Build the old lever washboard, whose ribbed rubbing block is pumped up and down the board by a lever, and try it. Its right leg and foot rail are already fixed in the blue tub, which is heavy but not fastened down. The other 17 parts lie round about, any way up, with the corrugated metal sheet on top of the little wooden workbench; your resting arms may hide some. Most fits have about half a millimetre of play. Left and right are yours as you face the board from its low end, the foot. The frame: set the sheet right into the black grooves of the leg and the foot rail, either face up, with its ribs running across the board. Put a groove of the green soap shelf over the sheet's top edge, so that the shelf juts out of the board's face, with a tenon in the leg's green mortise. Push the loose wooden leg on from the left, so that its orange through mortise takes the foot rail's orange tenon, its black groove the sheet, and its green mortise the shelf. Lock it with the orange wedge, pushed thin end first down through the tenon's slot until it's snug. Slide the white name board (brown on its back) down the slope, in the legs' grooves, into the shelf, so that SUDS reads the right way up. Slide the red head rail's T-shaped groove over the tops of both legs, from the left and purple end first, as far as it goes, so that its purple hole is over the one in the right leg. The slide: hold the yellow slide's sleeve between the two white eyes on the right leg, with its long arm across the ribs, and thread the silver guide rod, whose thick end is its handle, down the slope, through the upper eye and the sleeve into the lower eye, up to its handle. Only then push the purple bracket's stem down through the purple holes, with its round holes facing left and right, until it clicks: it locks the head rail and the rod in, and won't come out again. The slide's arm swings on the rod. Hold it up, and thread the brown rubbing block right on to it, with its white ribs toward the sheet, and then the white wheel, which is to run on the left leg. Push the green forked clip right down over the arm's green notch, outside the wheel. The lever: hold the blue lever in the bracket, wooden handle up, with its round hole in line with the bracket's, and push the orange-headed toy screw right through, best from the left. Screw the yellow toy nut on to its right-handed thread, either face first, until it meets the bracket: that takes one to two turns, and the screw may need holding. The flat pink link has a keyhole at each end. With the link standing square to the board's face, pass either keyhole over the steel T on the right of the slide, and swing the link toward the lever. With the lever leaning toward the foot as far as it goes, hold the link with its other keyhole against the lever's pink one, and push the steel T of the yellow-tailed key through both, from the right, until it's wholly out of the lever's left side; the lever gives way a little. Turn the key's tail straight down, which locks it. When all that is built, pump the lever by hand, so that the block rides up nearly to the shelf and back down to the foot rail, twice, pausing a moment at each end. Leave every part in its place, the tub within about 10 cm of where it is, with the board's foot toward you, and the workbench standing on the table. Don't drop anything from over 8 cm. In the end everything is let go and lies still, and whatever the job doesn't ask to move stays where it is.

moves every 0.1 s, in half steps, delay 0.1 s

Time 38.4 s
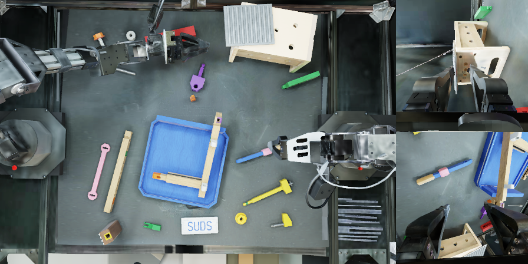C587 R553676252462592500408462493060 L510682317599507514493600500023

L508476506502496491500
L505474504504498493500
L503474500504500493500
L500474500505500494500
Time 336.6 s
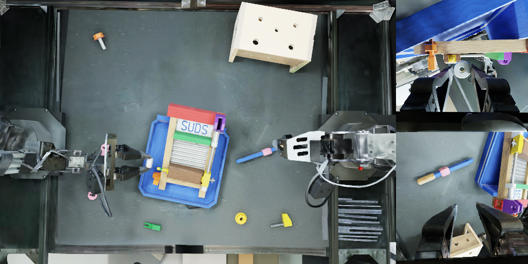C587 R553676253462593500408462493032 L471691238597523494515460590027

L499522492
L502518488499504502490
L502518488
L500518490497504503490
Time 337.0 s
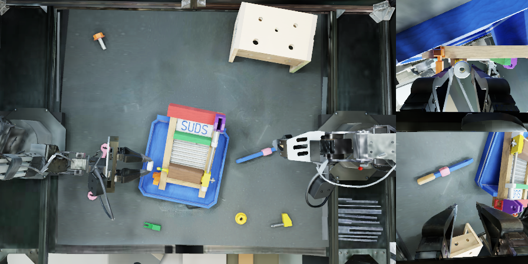C587 R553676253462593500408462493032 L471693236597525492517462591027

L499512494
L497508497
L497506500
L497506500
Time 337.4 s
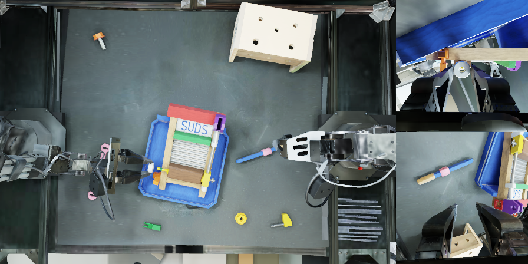C587 R553676253462593500408462493032 L471694235596525491519463591027

L497506500
L499506502
hold
hold
hold
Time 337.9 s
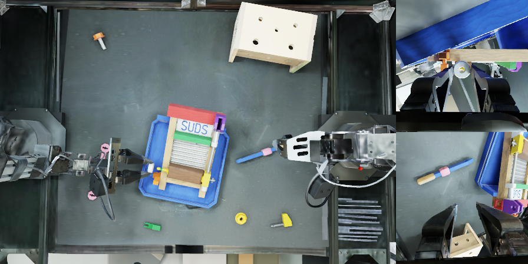C587 R553676253462593500408462493032 L471695235596526490519462591027

hold
L503498503500500497490
L506494505498500496490
L512494504
L514496501
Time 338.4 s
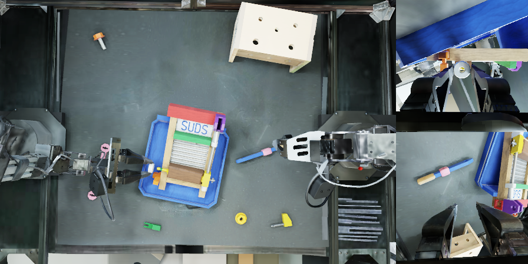C587 R553676253462593500408462493032 L472694235597524490519463591027

L510498500
L504500501
hold
hold
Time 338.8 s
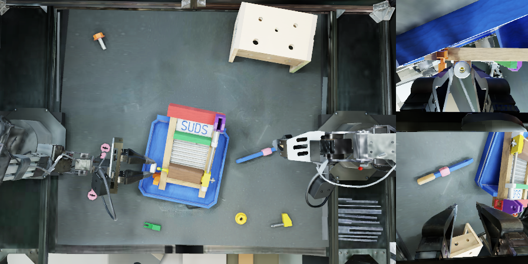C587 R553676253462593500408462493032 L473694235597524490519463591027

hold
L504500501
L507498501
L510498500
L510498498500500497490
L513496497
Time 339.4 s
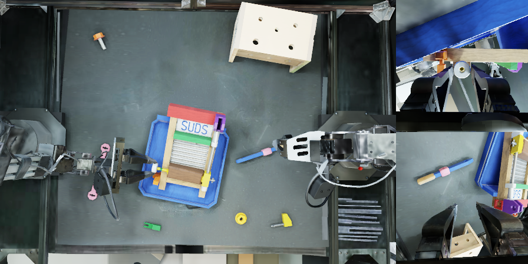C587 R553676253462593500408462493032 L474694235597524490518463591027

L515498497
L513498497
L507500501
hold
